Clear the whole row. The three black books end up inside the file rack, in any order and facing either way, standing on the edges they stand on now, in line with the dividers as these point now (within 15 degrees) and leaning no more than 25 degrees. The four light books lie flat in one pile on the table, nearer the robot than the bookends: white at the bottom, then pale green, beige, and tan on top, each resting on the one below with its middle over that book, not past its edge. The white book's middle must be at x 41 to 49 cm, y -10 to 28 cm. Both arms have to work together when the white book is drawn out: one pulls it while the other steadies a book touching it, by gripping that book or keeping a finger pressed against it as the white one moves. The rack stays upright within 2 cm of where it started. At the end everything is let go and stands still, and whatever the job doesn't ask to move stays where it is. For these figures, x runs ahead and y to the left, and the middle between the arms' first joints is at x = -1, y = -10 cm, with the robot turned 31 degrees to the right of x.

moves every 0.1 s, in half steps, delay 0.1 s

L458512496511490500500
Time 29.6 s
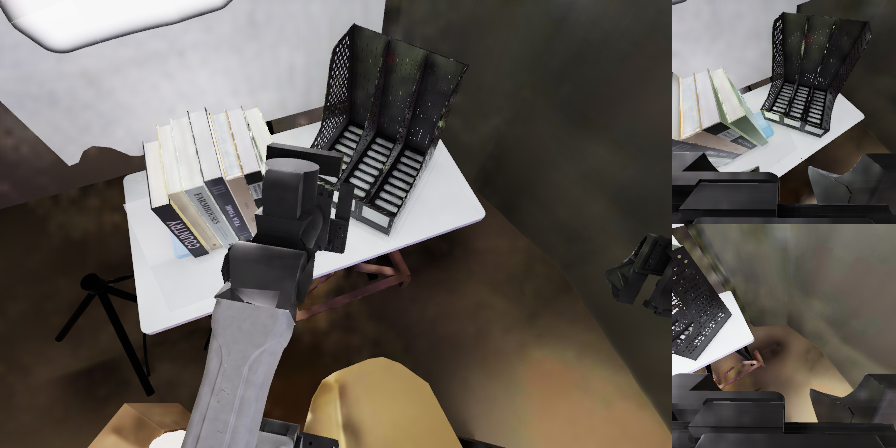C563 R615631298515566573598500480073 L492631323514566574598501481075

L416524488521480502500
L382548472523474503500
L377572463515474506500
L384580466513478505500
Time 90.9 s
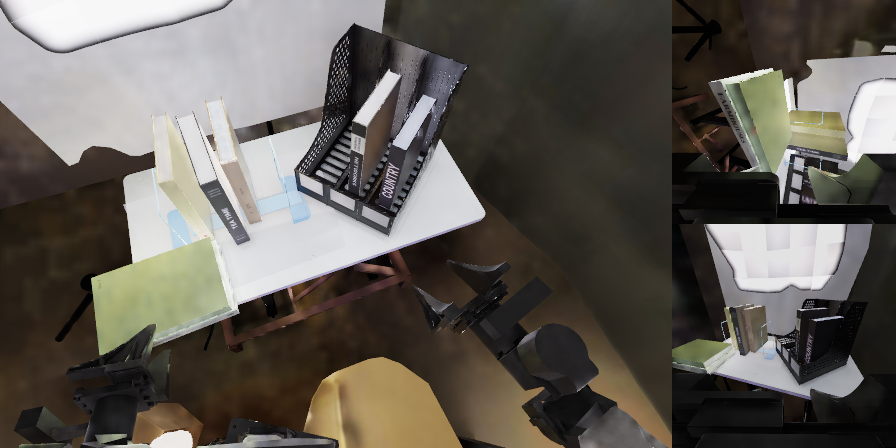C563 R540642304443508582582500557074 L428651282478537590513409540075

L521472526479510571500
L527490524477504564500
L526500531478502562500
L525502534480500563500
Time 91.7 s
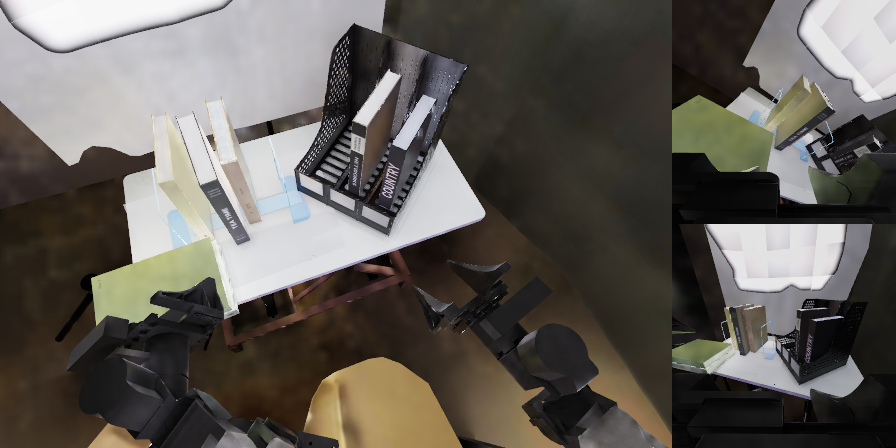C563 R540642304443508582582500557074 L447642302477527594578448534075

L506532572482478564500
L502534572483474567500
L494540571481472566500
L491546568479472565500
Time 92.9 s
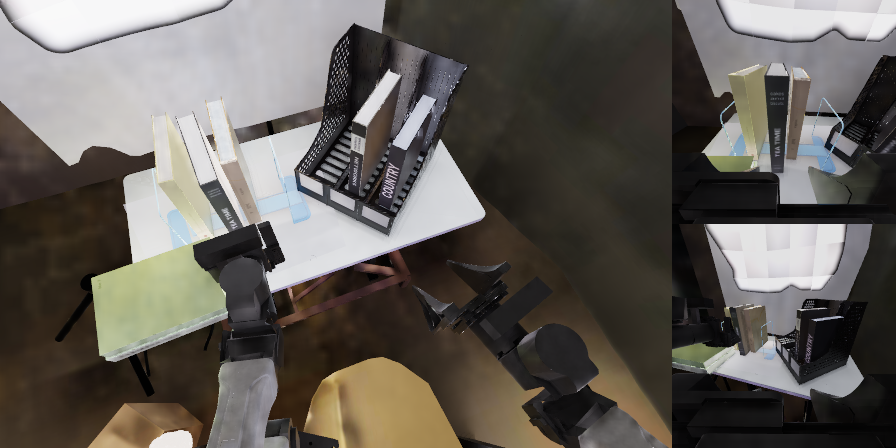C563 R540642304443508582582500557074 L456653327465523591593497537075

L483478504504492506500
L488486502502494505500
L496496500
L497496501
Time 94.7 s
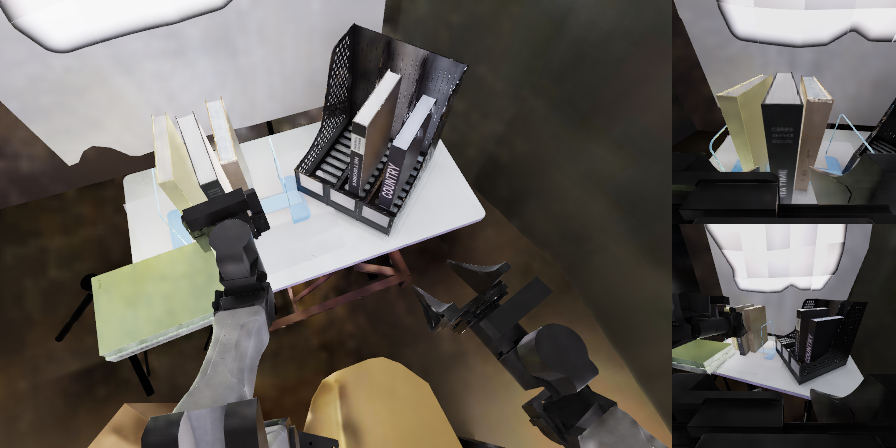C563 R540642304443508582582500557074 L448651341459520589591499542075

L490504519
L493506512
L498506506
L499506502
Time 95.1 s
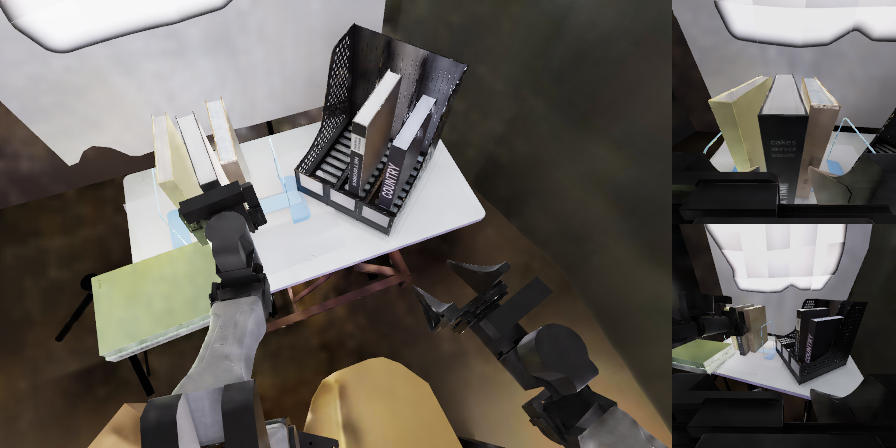C563 R540642304443508582582500557074 L446651344459520589591499542075

L499506502
L499506502
L500506500
hold
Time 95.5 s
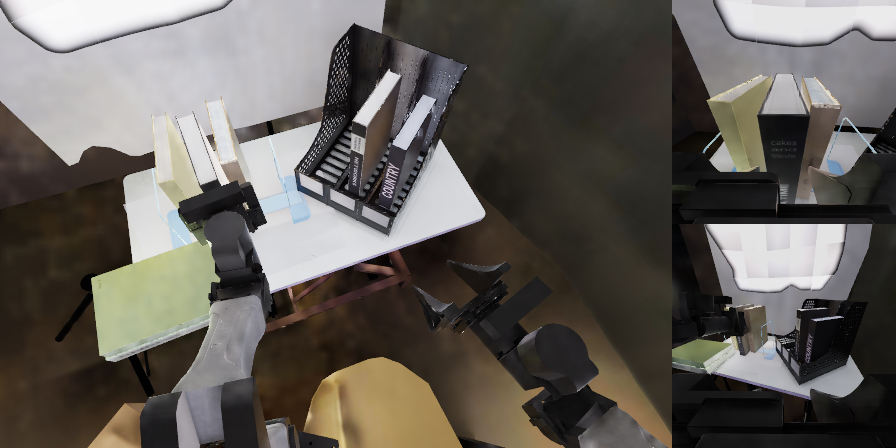C563 R540642304443508582582500557074 L446652344460520589591499541075

L502502501498500499460
L500502500498500499460
L500502500498500499460
L501504498498500499463
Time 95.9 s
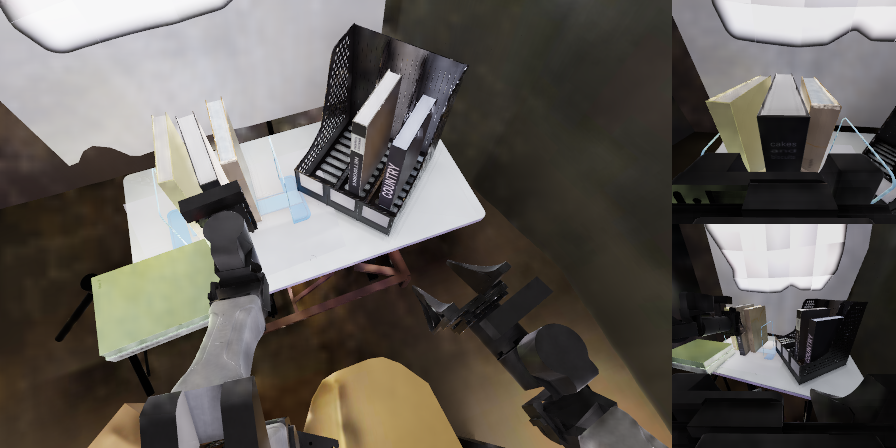C563 R540642304443508582582500557074 L446651345460520590591499541030

L503504499498500499471
L503504499498500499472
L503504499498500499472
L503504499
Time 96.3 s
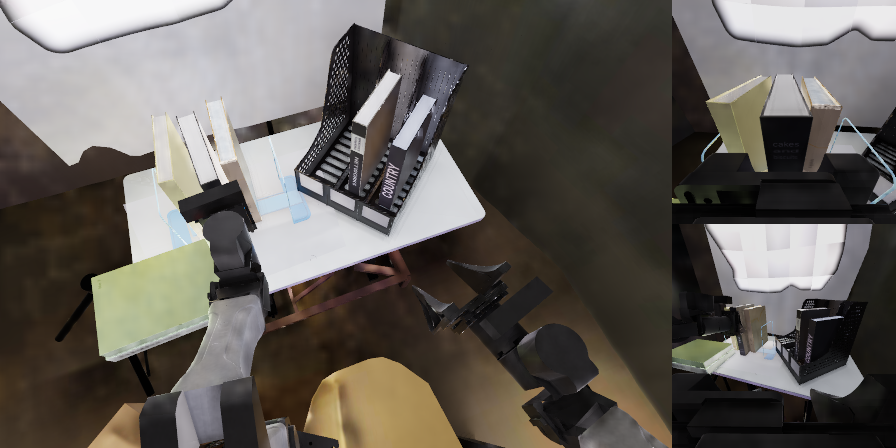C563 R540642304443508582582500557074 L446651345460520590591500541029

L503492499
L501480498
L502480496
L502482494
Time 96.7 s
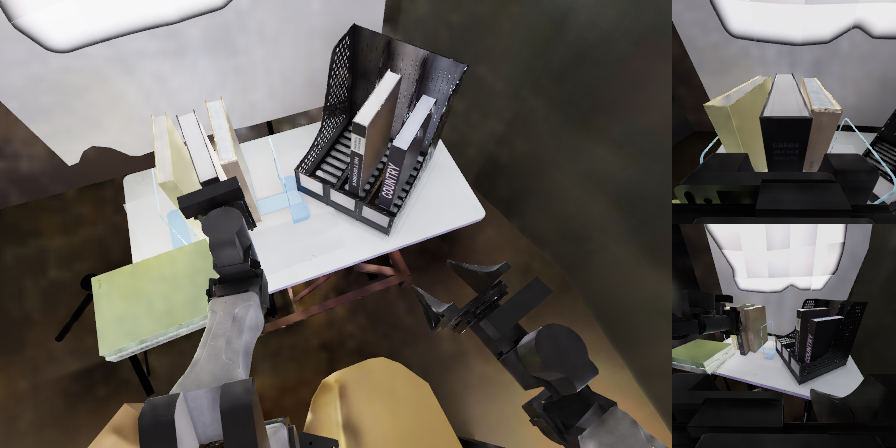C563 R540642304443508582582500557074 L446651345460523589591500541029

L502482496
L502480496506500500490
L502480496506500500490
L502482496
L502482496
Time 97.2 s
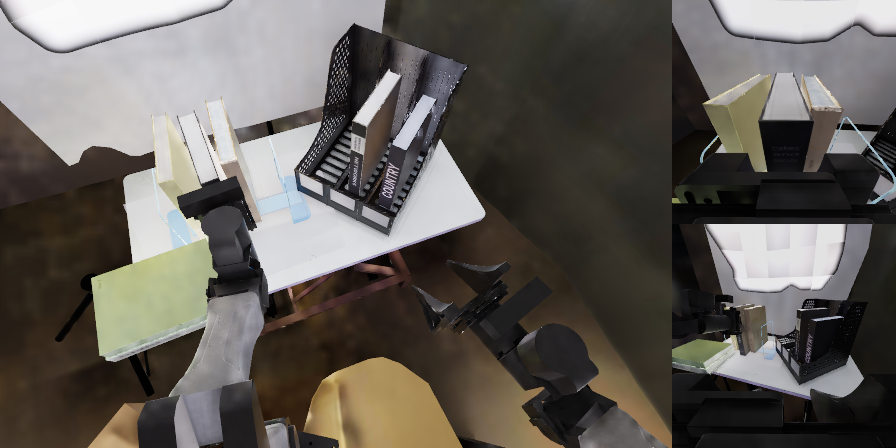C563 R540642304443508582582500557074 L446651345460523589591500541029

L501484498
L501484498
L501490498
L501496498
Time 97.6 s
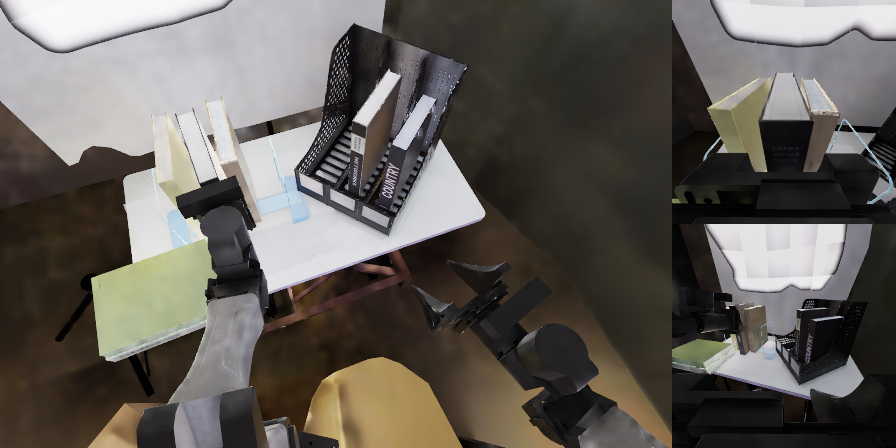C563 R540642304443508582582500557074 L446649344460521589591500541029

hold
hold
L501504498
L501504498
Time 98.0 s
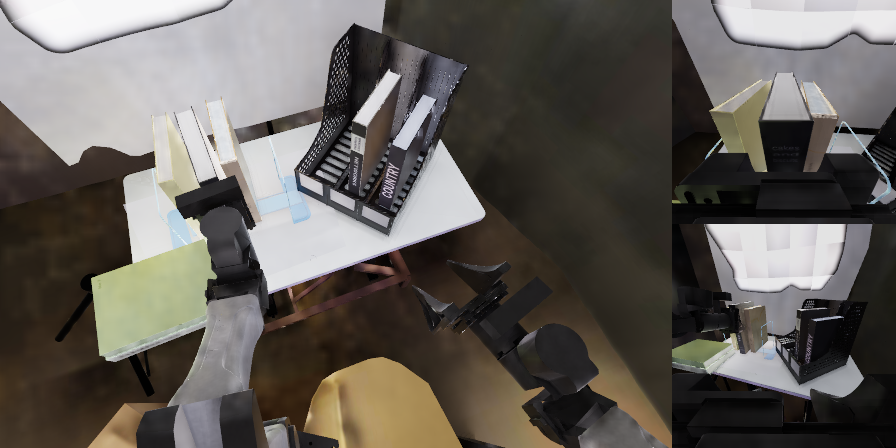C563 R540642304443508582582500557074 L446649344460521589591500541029

hold
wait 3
L513500460
L526500422
L533496395
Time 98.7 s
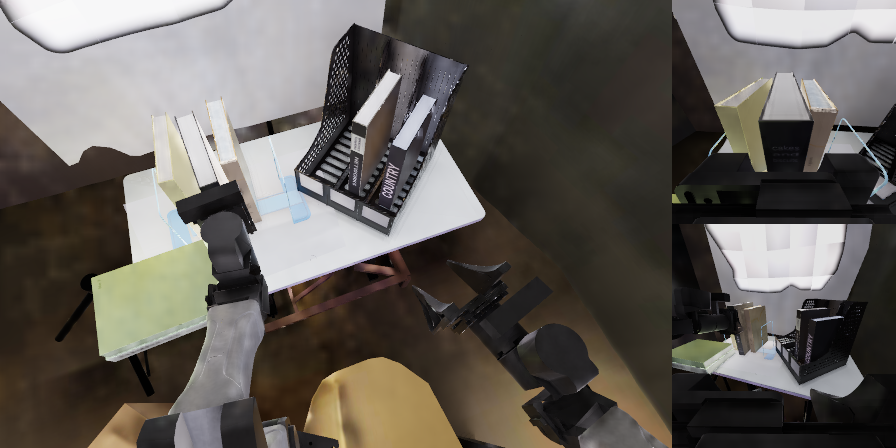C563 R540642304443508582582500557074 L447649338460521589591500541029

L539496393
L536492394
L532488392
L526456407500494500490
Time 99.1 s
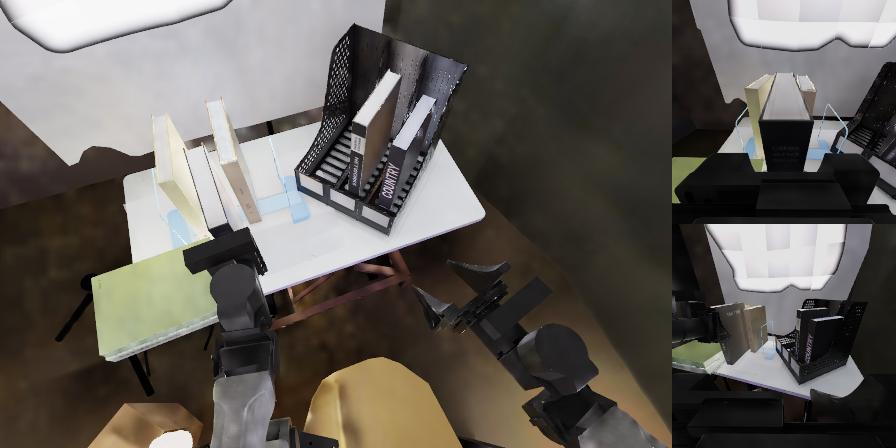C563 R540642304443508582582500557074 L455648319463521590592500538029

L521426424503492499490
L524396449504494500490
L527360468511498500490
L534330497515506500490
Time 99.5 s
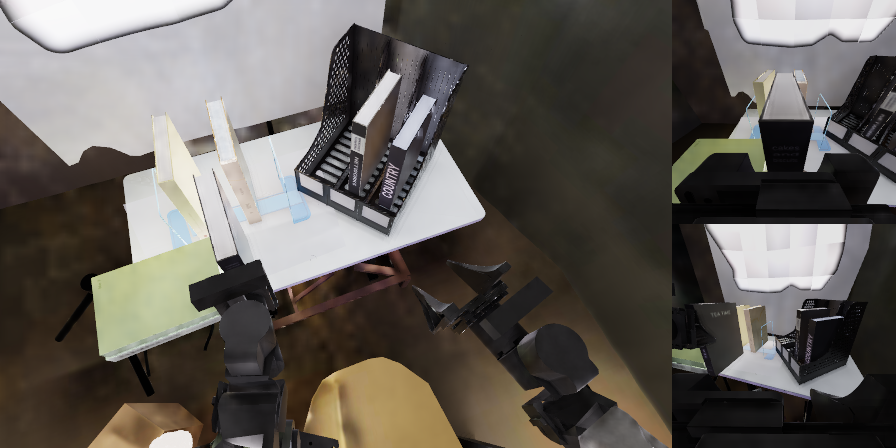C563 R540642304443508582582500557074 L462639306465526590593501536029

L540330513513510499490
L548346535509520499490
L552362546504526502490
L551406576498540504490
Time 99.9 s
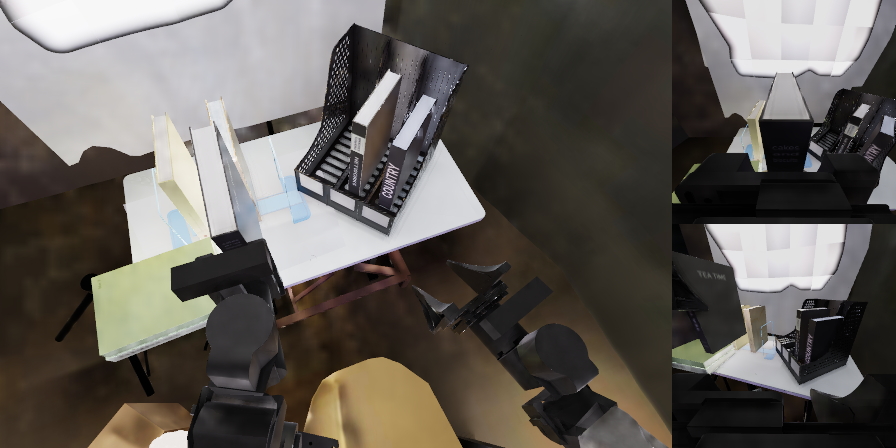C563 R540642304443508582582500557074 L468613309473519594596498528029

L551434600498554504490
L546466617498564506490
L546480622497570507490
L552480619501576507490
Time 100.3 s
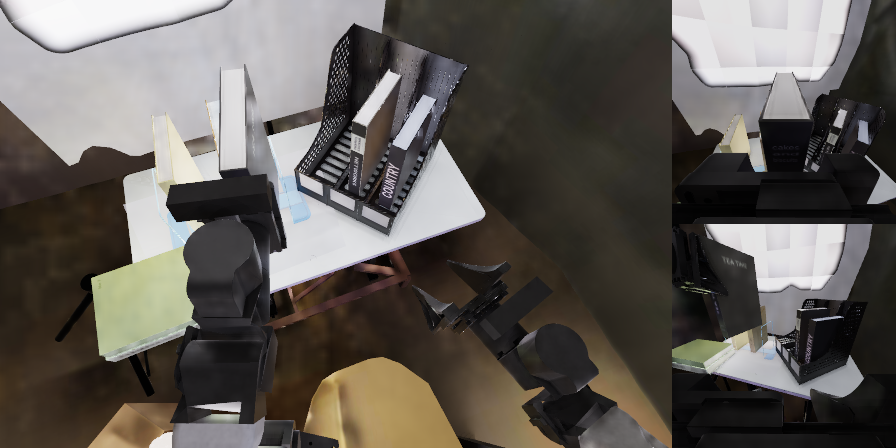C563 R540642304443508582582500557074 L473609327496523597600498505029

L554476620504578506490
L556476624504576506490
L558476626504574506490
L563476629507562505490
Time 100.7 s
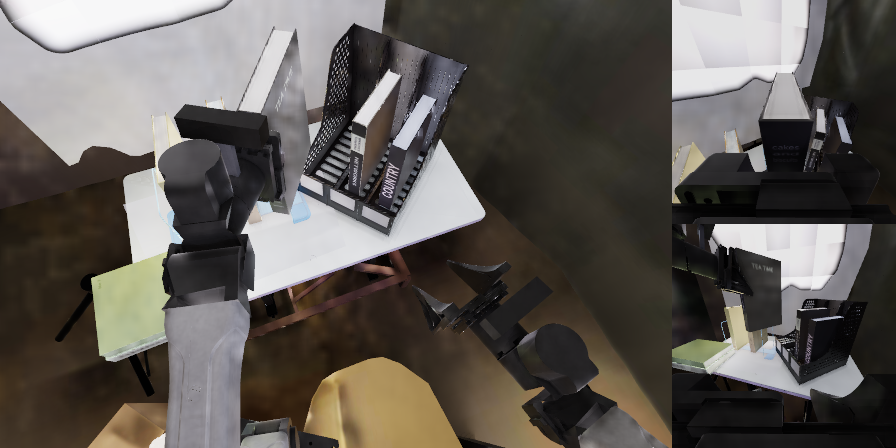C563 R540642304443508582582500557074 L479609348529524593596497470029

L565476629507550503490
L570478627507534503490
L579482627507522503490
L581502621506514502490
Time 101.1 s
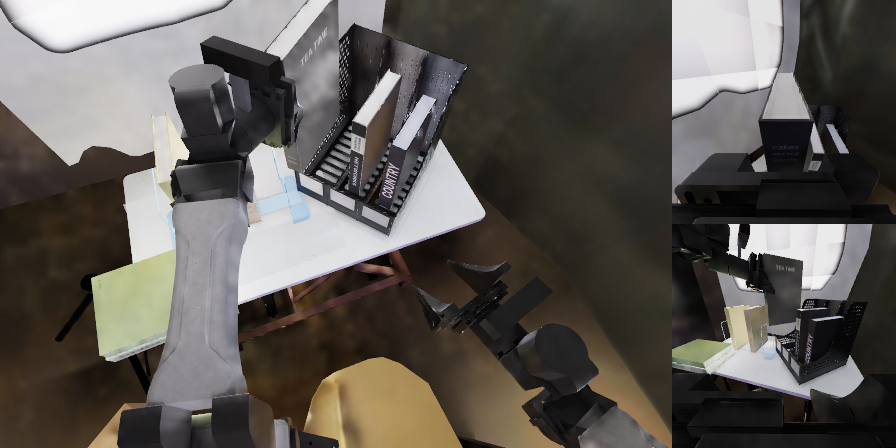C563 R540642304443508582582500557074 L488607368547522586588498453029

L572522617501506503490
L541568589
L517602563
L500632535496494500490
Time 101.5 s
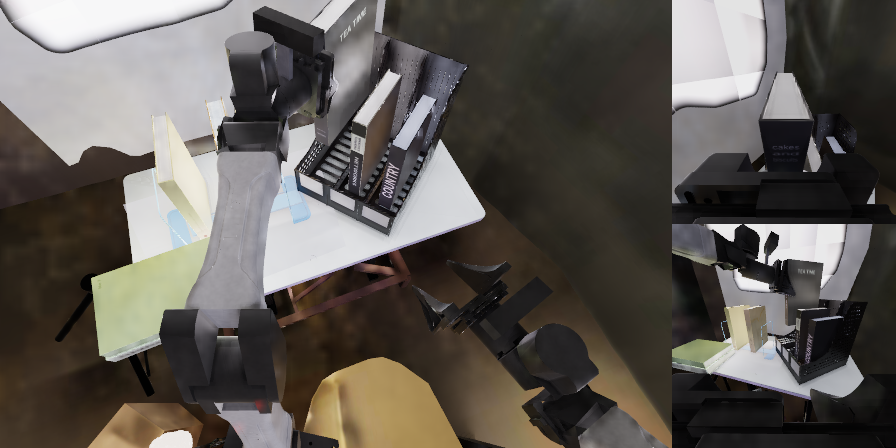C563 R540642304443508582582500557074 L499611382551518584585502448029

L497662523489494500490
L498684514483496499490
L499688513482496501490
L500664511484496502490
